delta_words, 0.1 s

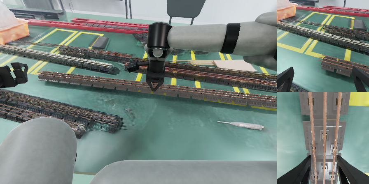R 69 395 423, 1 100 0, 16 0 99, 39. L -442 283 391, -17 26 95, 98 1 18, 89. Base. Camera 442, 0 72 70, 100 0 0

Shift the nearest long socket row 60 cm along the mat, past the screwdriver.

R left 44 up 1 away 9 close 39 L tipaway 0 B500500500
